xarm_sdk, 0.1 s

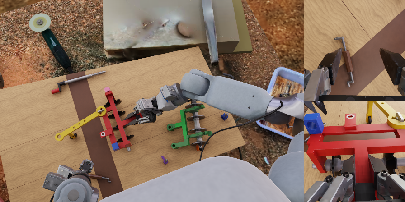R 373 9 204, 0 87 -50, 100 0 0, 18. L 262 197 187, 33 1 -95, 74 -62 25, 56. Camera 101 9 1213, 30 -11 -95, -35 -94 0
right.set_servo_cartesian([372.7, 9.1, 204.2, -179.9, -60.0, 90.0])
right.set_gripper_position(151)
left.set_servo_cartesian([261.9, 197.4, 187.0, 165.4, -12.3, 53.3])
left.set_gripper_position(465)

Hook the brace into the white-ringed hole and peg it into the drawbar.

right.set_servo_cartesian([372.9, 9.0, 204.2, -180.0, -60.0, 90.1])
right.set_gripper_position(0)
left.set_servo_cartesian([238.8, 199.8, 188.4, 163.0, -3.7, 59.5])
left.set_gripper_position(472)
